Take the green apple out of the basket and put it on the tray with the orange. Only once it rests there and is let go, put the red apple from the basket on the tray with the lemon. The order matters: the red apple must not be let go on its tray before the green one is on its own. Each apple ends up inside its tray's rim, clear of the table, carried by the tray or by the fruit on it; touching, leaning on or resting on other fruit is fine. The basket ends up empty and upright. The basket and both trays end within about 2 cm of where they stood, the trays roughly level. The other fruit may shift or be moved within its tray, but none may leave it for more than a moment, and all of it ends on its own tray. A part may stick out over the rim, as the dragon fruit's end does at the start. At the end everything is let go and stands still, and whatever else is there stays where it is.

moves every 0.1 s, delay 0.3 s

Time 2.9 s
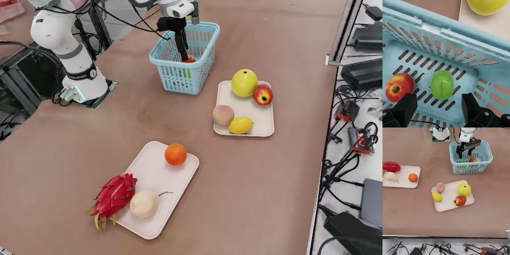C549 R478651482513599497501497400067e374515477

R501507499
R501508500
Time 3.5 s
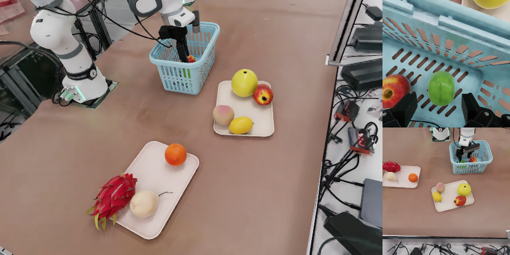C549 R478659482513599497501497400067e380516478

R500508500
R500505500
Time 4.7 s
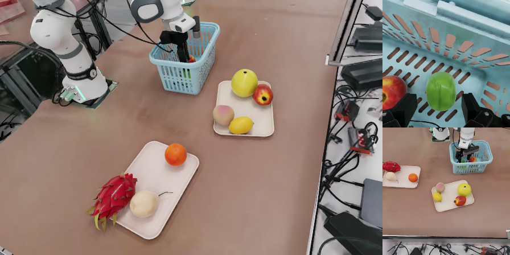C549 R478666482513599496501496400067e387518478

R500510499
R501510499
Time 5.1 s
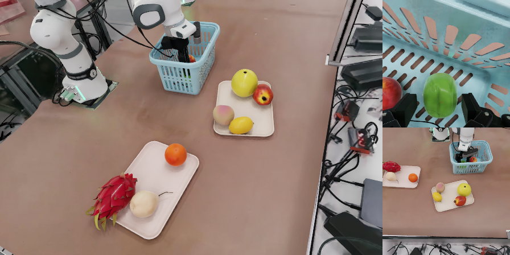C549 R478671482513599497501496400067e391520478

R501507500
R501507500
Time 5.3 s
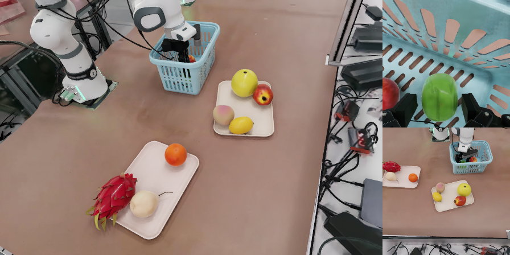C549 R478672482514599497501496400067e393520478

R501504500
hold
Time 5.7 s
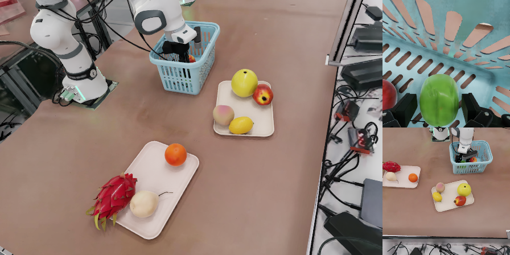C549 R478674482514599497501497400067e395521478

R500501500500500500460
R500501500500500500460
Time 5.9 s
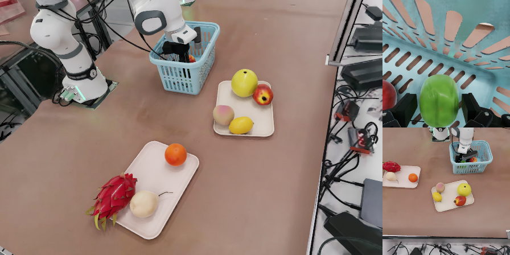C549 R478674482514599497501496400067e395521478

R500501500500500500460
R499501500500500500460
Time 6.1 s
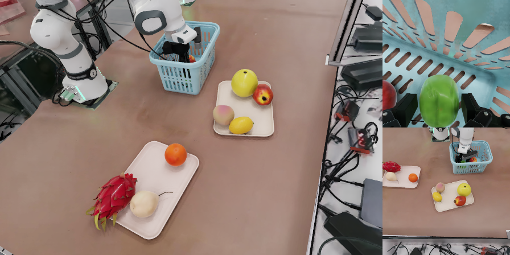C549 R478674482514599497501496400059e395521478

R499501500500500500460
R499490500500500500460
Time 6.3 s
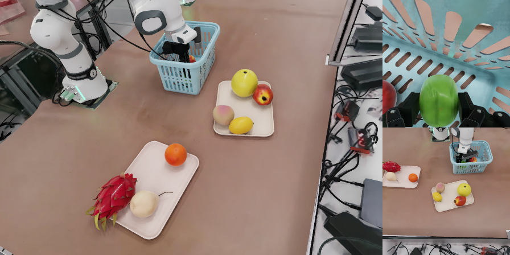C549 R478674482514599497501496400055e395521478

R499479500
R500460501
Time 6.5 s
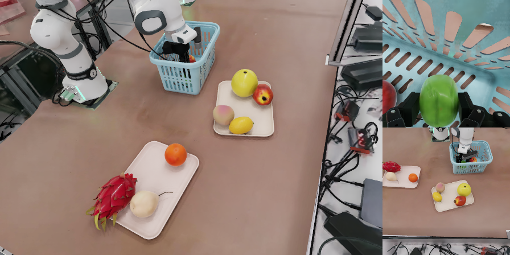C549 R478674482514599497501496400055e395521478

R500450501
R500446499500498500490
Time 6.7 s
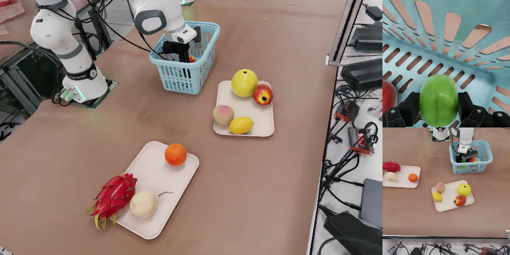C549 R478673481514599496500496400055e393520478

R500446496500497500490
R499448491501497501490
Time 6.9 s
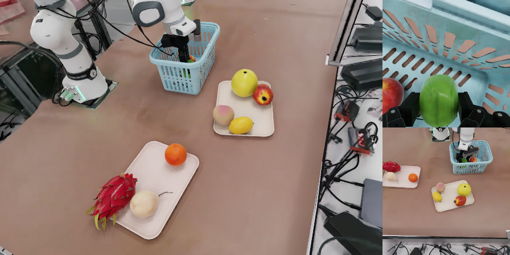C549 R479661482514599496500496400055e383517477

R498448486501496501490
R495453475500495501490
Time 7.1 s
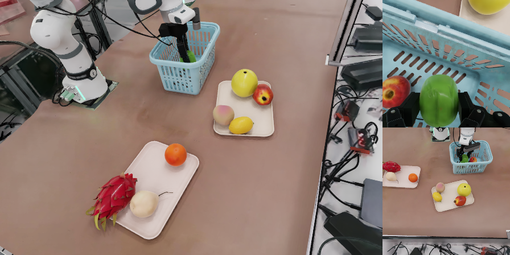C549 R479650481515599496503496400055e374515477

R491458469500495500490
R493477480
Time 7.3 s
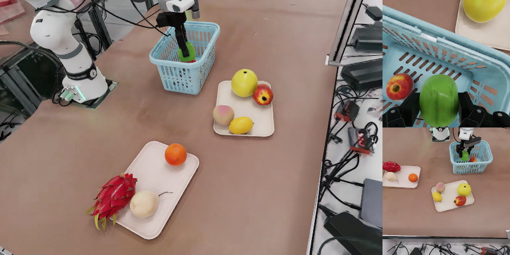C549 R479639478514599497505497400055e366514476

R497493495
R501504506
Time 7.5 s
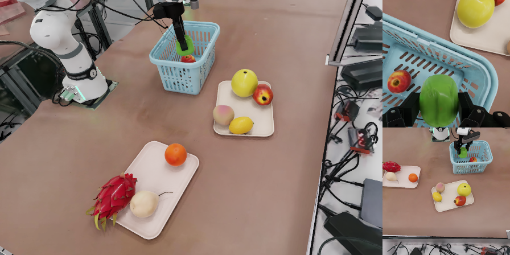C549 R477630472514599497509496400055e359514475

R502501502
R500497499
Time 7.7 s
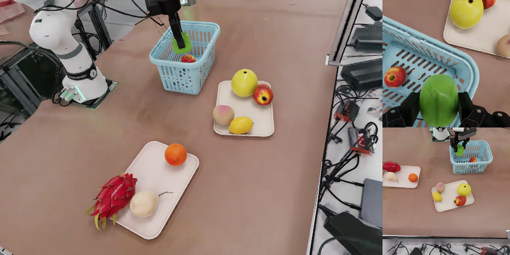C549 R476628470514599498510496401055e357515475

R499497500
hold
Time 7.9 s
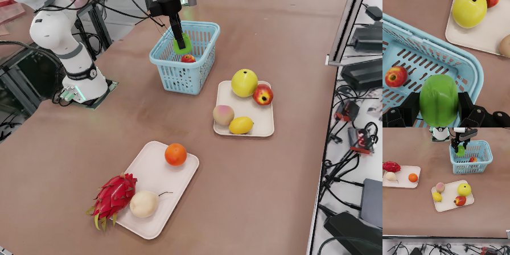C549 R477629470514599498510496401055e357514475

hold
hold
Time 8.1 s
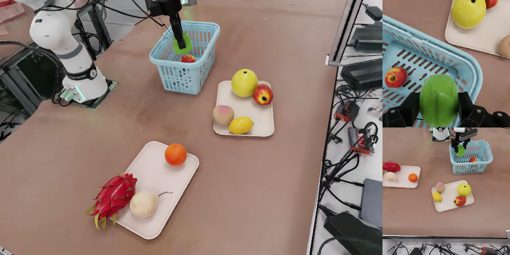C549 R477628470514599498510496401055e357515475

hold
hold
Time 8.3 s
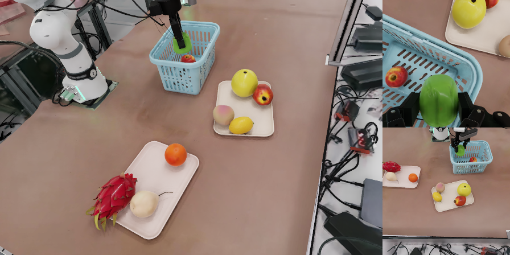C549 R477628470514599498510497401055e357515475

R498496490
R495491479500498500490
R491490472
R491492473500497501490
R492497475500497501490
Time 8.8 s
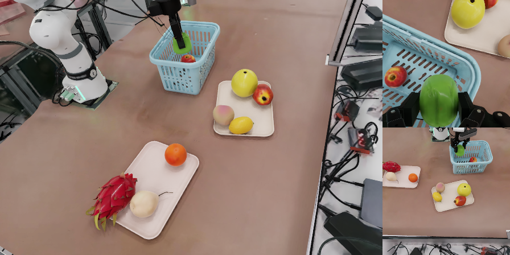C549 R476627468515599498510496401055e356515475

R492499473500497500490
R491499473500497500490
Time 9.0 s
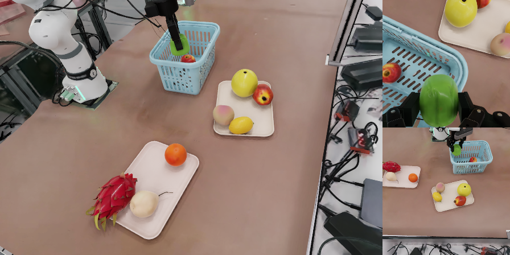C549 R474625461514599498513497401055e353515474

R491501474500497500490
R491503474
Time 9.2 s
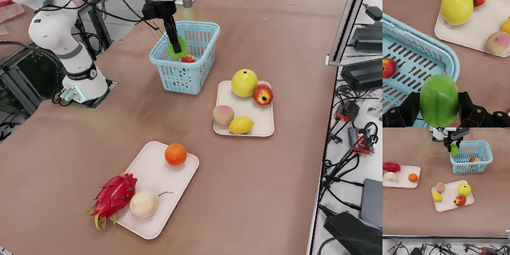C549 R473624455514599499515497401055e352515473

R492503473499497500490
R492504473499497500490
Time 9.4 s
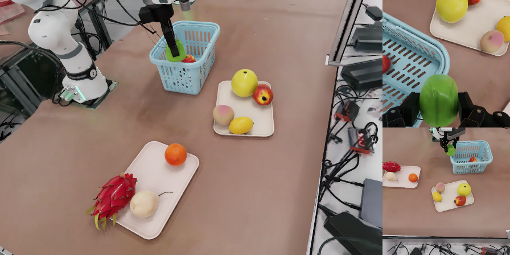C549 R471624451514599499516497401055e351515473

R492505474500497500490
R491507473
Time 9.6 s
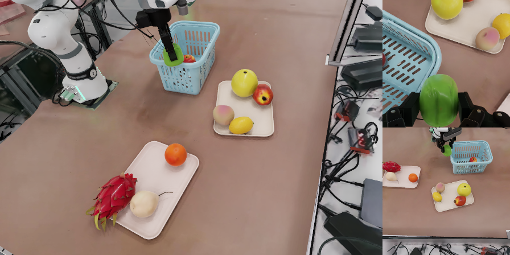C549 R469625444514599499519497402055e351515472

R492507473500497500490
R492508474500497500490
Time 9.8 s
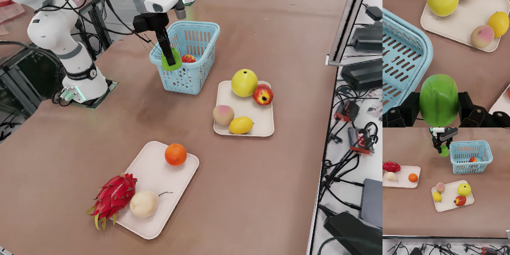C549 R467626438514599500521497402055e351515472

R493508474500497500490
R493508474
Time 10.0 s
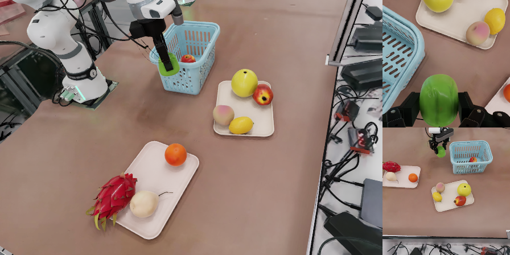C549 R465627433514599500523497403055e351515471

R493508474499498500490
R492509474500497500490
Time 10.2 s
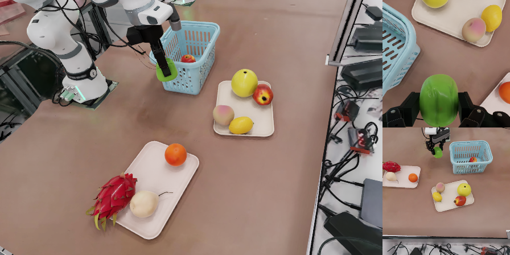C549 R463629427515599501525497403055e352515470

R492510474500497500490
R493511474
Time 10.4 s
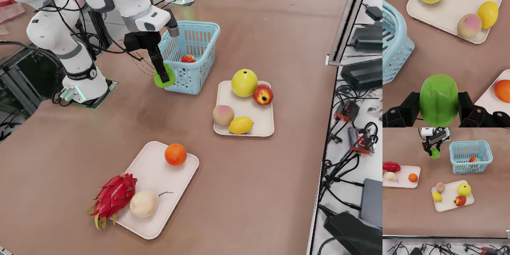C549 R462630422515599500526497404055e353515469

R494511475500498500490
R493511475500497501490
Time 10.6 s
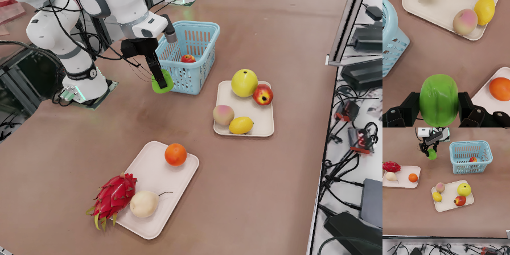C549 R460632418515599501528497404055e354515468

R493511475
R493512476500498500490
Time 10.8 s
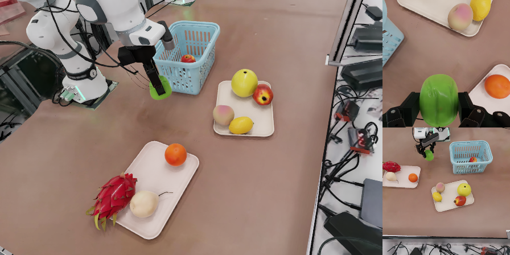C549 R458635412515599501530496405055e357515467

R493513476
R492513475500498500490
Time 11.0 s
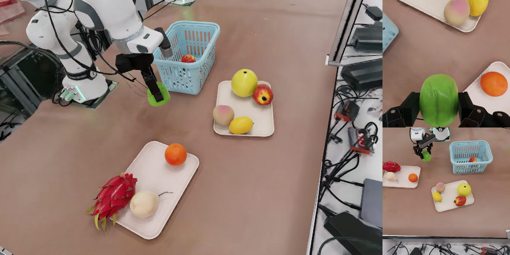C549 R456637406514599501531497405055e360515466

R493513475
R493514477
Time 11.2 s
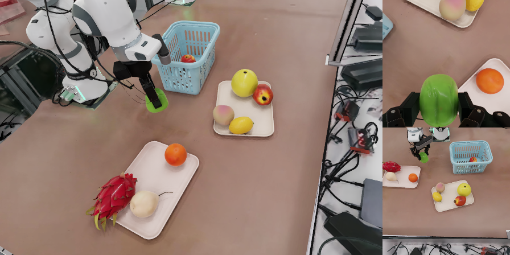C549 R454640402514599501532497405055e362515465

R493514477500498500490
R493514477
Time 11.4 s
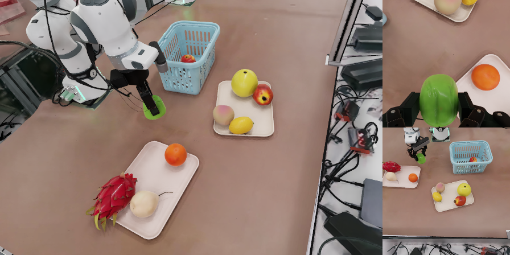C549 R453641398514599502534497406055e365515464

R493515476
R493517477
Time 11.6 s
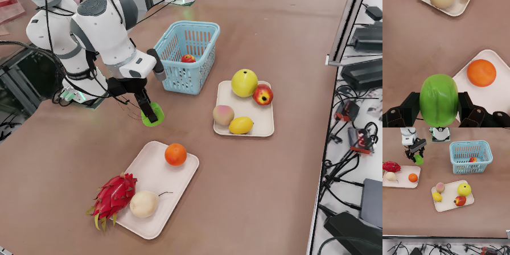C549 R451645392514599502535497406055e370516462

R493517478
R494517478
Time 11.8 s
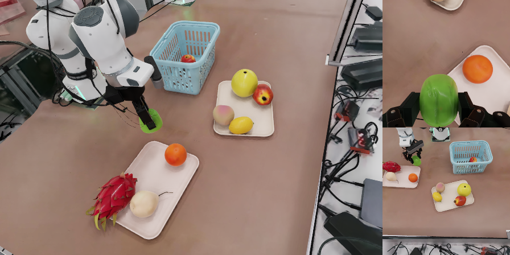C549 R449648387514599502535497406055e375517461

R494517478
R494519479
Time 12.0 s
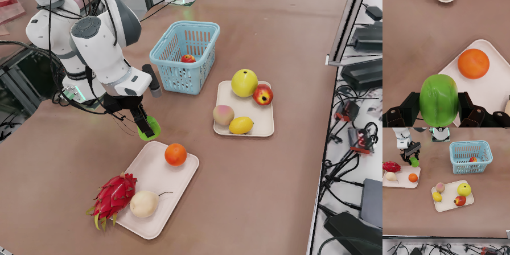C549 R448652383514599502535497406055e380518460

R494520481
R495521483
